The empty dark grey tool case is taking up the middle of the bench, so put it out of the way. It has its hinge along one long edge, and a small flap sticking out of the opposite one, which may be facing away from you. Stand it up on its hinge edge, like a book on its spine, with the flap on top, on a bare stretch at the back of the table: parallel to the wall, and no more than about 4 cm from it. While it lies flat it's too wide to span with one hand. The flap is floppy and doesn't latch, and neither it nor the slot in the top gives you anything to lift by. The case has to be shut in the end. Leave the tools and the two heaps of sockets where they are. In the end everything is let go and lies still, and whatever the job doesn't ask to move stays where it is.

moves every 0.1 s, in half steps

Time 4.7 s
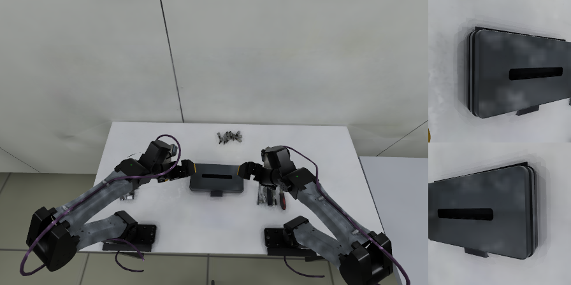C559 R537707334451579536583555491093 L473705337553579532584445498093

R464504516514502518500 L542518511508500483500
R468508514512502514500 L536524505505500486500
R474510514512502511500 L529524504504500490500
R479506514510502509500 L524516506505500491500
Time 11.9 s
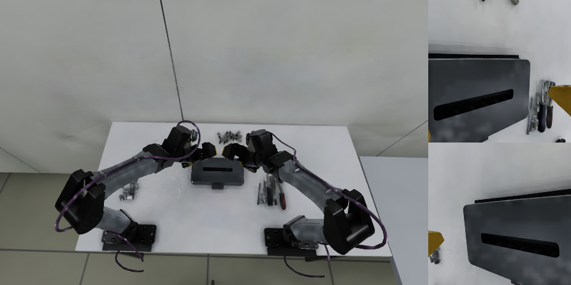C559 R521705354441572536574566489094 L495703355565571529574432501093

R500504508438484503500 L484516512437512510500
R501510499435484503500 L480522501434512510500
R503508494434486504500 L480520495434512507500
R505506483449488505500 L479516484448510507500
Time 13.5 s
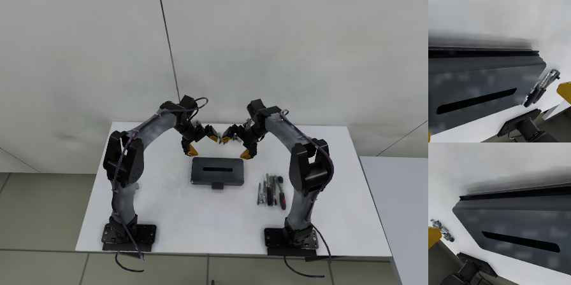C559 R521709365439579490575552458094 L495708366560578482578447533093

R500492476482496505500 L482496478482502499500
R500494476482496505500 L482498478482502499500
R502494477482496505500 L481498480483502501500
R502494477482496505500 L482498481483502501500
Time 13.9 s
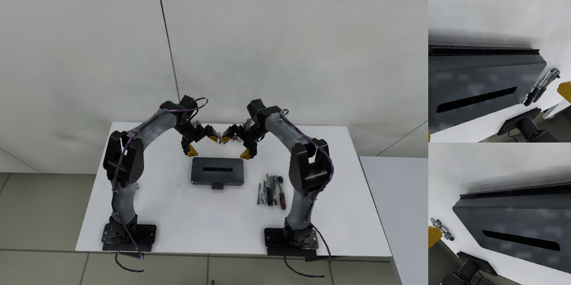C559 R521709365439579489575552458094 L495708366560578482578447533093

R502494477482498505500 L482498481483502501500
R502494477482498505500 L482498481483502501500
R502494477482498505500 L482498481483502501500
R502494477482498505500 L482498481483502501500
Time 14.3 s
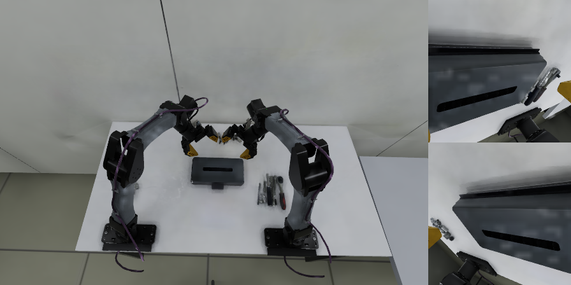C559 R521709365440579489575551458094 L495707366560578482579447533093

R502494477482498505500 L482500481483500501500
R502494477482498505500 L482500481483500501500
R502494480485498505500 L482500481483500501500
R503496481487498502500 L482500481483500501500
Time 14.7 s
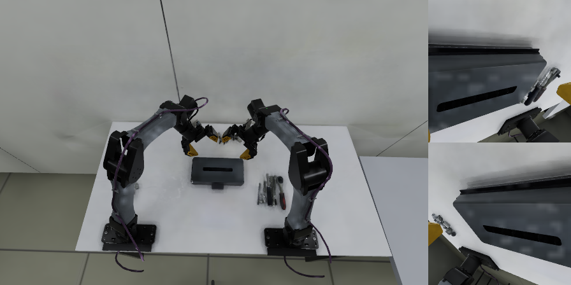C559 R521708364438577486574551456094 L495707366560578482579447533093

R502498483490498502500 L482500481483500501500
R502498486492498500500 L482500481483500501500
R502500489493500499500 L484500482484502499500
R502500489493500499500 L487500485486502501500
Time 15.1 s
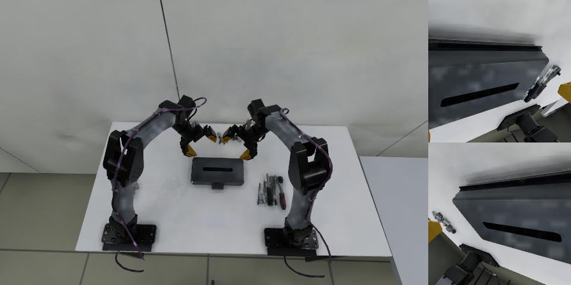C559 R521708363437577485574552456094 L494707365560577479578448535093

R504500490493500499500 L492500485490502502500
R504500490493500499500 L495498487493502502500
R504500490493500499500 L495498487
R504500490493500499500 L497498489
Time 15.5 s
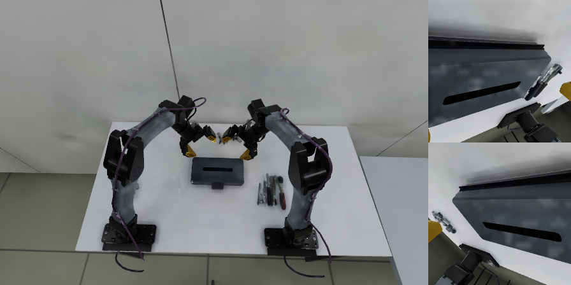C559 R521708363437577485574551456094 L493708365560577478578449535093

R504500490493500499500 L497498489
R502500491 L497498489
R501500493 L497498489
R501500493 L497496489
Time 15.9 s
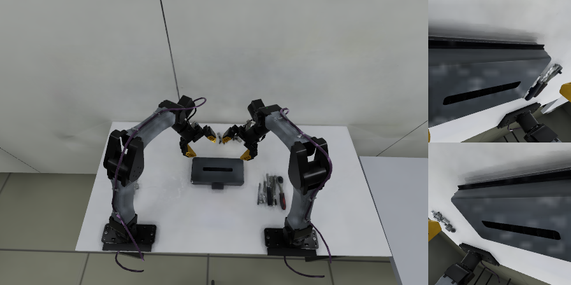C559 R521708363438576484574551455094 L493708365560577477578449535093

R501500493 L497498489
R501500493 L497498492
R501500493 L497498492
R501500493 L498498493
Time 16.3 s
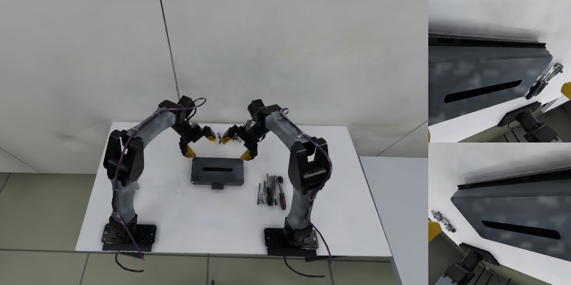C559 R521708363438576483574550455094 L493708364560577477579449536093

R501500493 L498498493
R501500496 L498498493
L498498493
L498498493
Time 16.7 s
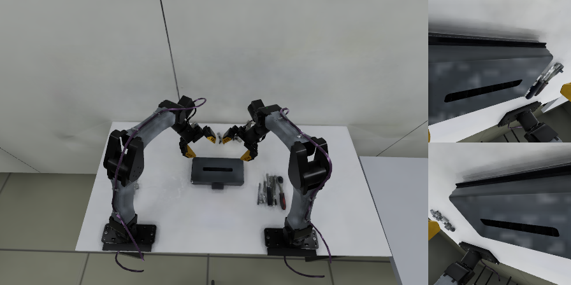C559 R522708362438576482574550455094 L493708364560577476579450536093

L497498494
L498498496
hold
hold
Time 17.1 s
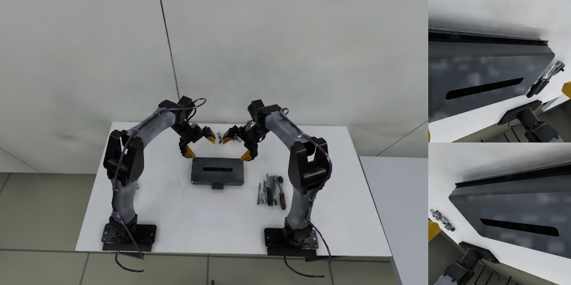C559 R522708362438576482574550455094 L493708363560577475579450536093

hold
R515496495511500497500 L483494495510498501500
R531492490521498495500 L468490490519494503500
R542490484532498491500 L457488485531494504500
R546480485546498491500 L451476488544492505500
R536472493559500489500 L460468496558494504500
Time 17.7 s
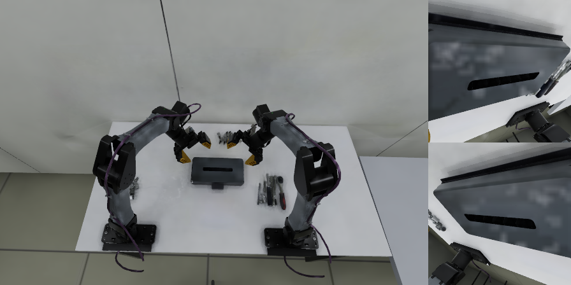C559 R527708357440579486575551458094 L487708357558579481579450534093

R530474497565500489500 L467474500563494506500
R524482498569502490500 L476484500567494504500
R520486499573502491500 L483488498570494504500
R514484499576502494500 L490486493572494501500
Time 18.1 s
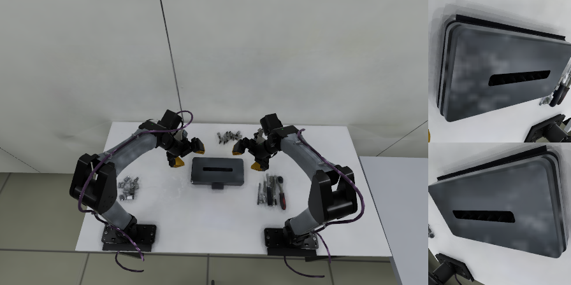C559 R532708350443582505577556470094 L481707352557582501580445521093

R506480503578502495500 L496480496575494498500
R503476506579502496500 L496476502575492495500
R503476508581504498500 L497476506575490495500
R502476510578506498500 L500476508573490494500
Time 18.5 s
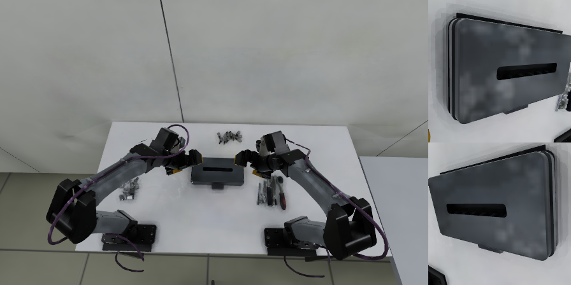C559 R533709343444579526579560488094 L480708345557579522581441503093

R501474514576508499500 L502476510570490491500
R495480520569508501500 L505482515563488490500
R493486526561510502500 L508486521555488490500
R493482534548510504500 L510480528545488490500
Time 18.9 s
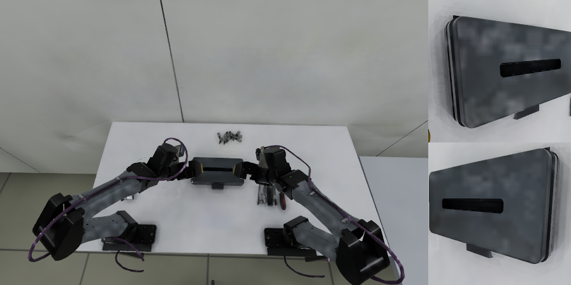C559 R533712339445573540581559503094 L480712341557574536581442490093

R492478539541512505500 L513480531536488490500
R490474540536512508500 L513476531532488489500
R489478533533510508500 L512482525529488489500
R490480529530510509500 L511488521525488490500
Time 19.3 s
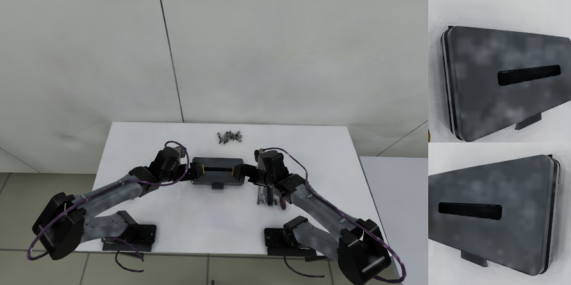C559 R532714340445571544581558507094 L481712343558570542581442486093

R490482529530510509500 L509492519522488491500
R490484529527510509500 L509492519521490489500
R491482527527512509500 L507494520519490491500
R493478529524512509500 L505492518517490491500
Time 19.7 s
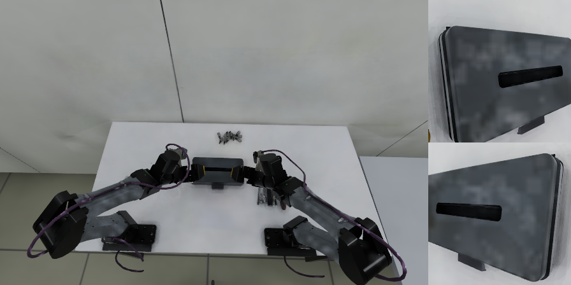C559 R531716340445569547581558509094 L482714343558568544580443484093

R496476529522510509500 L505486518517490491500
R497472530522510509500 L505482518515490492500
R497474527520510508500 L504484517514490491500
R497476524520510508500 L502486515512490492500
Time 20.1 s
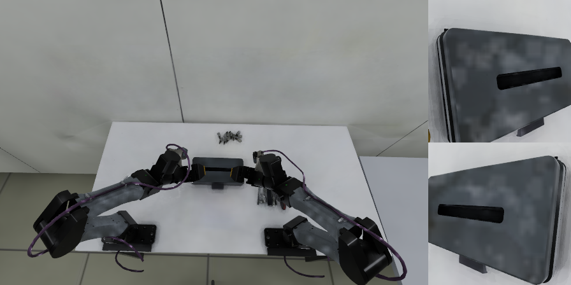C559 R530715340445568548581558510094 L483714343558568545580442483093

R498476526520510508500 L502486515512490492500
R498476526520510508500 L502486515512490492500
R500478524519510506500 L502486515512490492500
R500478524517510508500 L502486515512490492500
R500478524517510508500 L502486515512490492500
R500478524517510508500 L502486515512490492500
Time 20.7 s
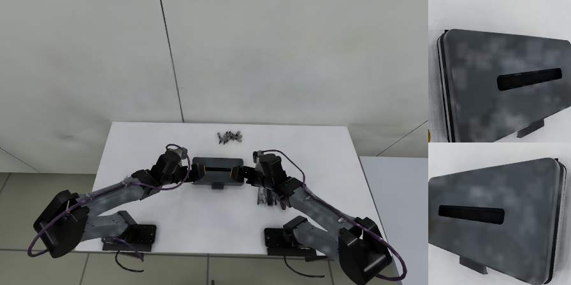C559 R530715340445568548581558510094 L483714343558567546580442484093

R498478523519510506500 L501486514512492492500
R498478523517510508500 L502484513511494494500
R498476523517508508500 L503482511508496494500
R497476521517506508500 L506482508508498494500
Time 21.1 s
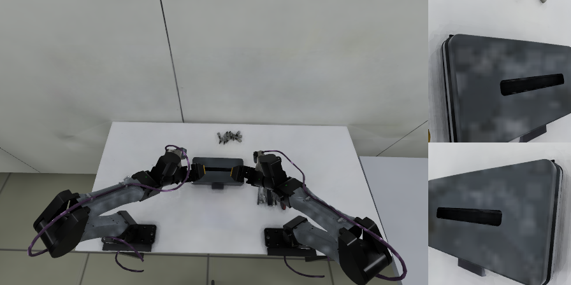C559 R531716341446568549581558509094 L482715344557566549580442485093

R497476521517506508500 L505482507508498494500
R495476520517506508500 L505484507507498495500
R495476520516506506500 L503484506505498494500
R498476520516506506500 L503486506505500494500
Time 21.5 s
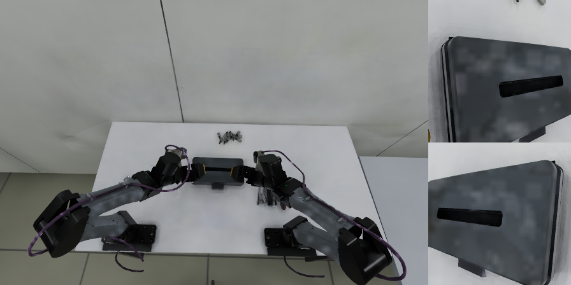C559 R531716341445568550581559509094 L482714344557565550580442485093

R497476519516506506500 L504486504505500494500
R497476519516506506500 L504486504505500494500
R497476519516506506500 L504486504504500496500
R497476519516506506500 L504486504504500496500
R497476519516506506500 L504486504504500496500
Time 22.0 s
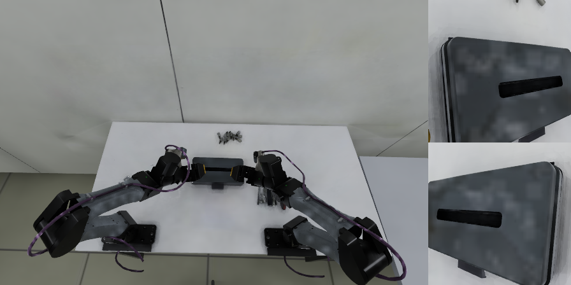C559 R531715341446567550581558509094 L482714344557565550580442485093

R497476519516506506500 L504486504504500496500
R496476516513504506500 L504486504504500496500
R496480513512502505500 L504486504504500496500
R495484509509502505500 L504486504504500496500
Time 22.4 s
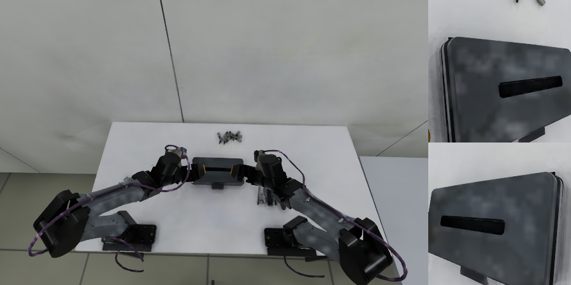C559 R531714343446565554580559509094 L482714344557565550580442485093

R496486507507502504500 L504486504506500497500
R496488507507500504500 L503488503506500497500
R496486507507500504500 L503488503
R497486506506500503500 L500490503
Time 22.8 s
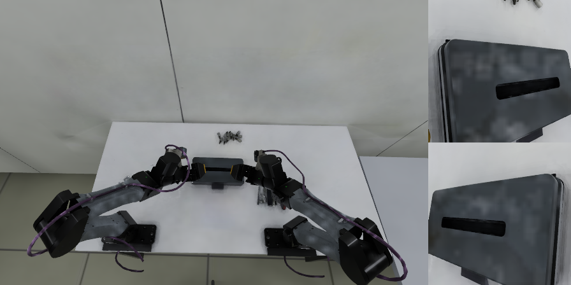C559 R531714343446564554580559510094 L483714345558564551579441484093

R497488506506500503500 L500492503
R497488506506500503500 L500492503
R498508509506500503500 L502512504
R498528511504500504500 L502534507
R498540511 L502548507
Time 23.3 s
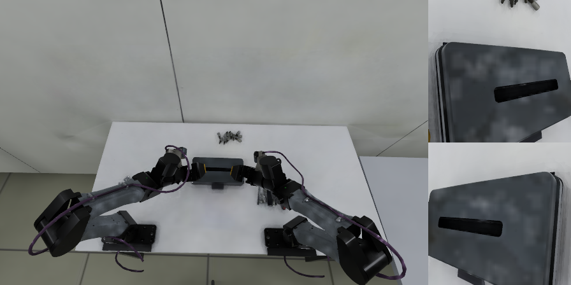C559 R531716343446564555580559510094 L483714345559562552578440483093

R496540513 L500556506
R489522515507500504500 L505540507
R485510519510500507500 L509526508
R482502516510500507500 L513518506
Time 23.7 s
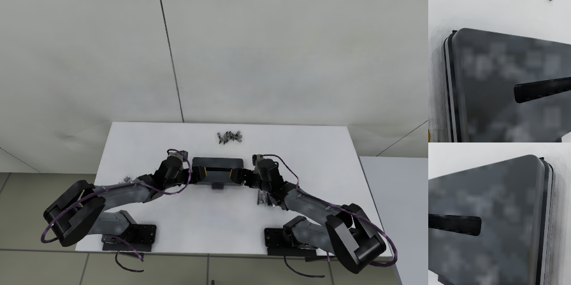C559 R530724343446565554580559509094 L484722345558564551579441484093

R482500514509500505500 L516514504
R476494511507500504500 L517512502
R476494511 L517510502
R479494511 L514508502
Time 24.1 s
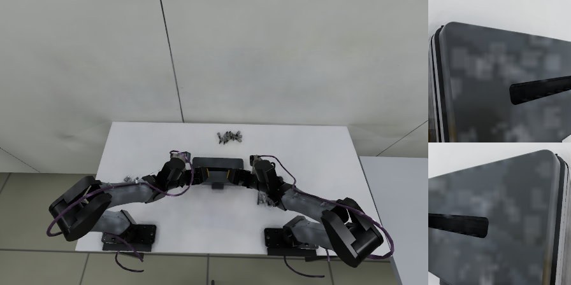C559 R528725343445564554580559511094 L486724345559563551579441483093

R484492512 L513502504501498499500
R481480515507498507500 L519490506503502494500
R474472517509496511500 L526482507504504490500
R465462514511490515500 L537472504505508486500
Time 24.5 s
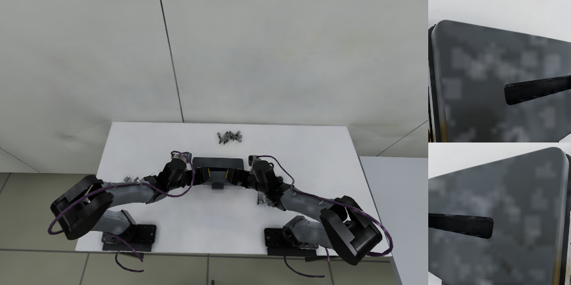C559 R527724343445563555579560511094 L487723345559562551578440482093

R454454512511486521500 L548460501505512480500
R457456512511488518500 L545462501506512481500
R458456510511488518500 L545462501506512481500
R458456510511488518500 L545462501506512481500
R458456510511488518500 L545462501506512481500
R458456510511488518500 L544462499505512483500
R458456510511488518500 L544462499505514483500
R458456510511488518500 L544462499505514483500
R458456510511488518500 L544462499505514483500
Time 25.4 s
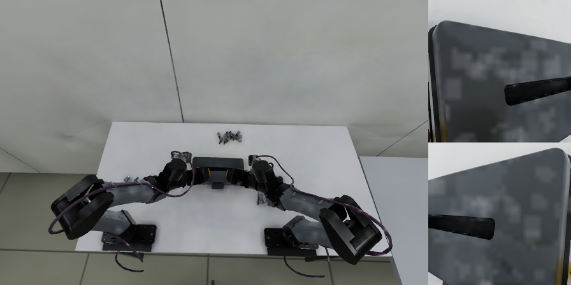C559 R526724343445563555579560511094 L487723345559562552578440483093

R457442512512486519500 L547448502508514480500
R454428515514486521500 L550434505509514478500
R454420518514486521500 L550424505508514480500
R456410519514486521500 L550416508506514478500
R457406523508486521500 L552408515502514477500
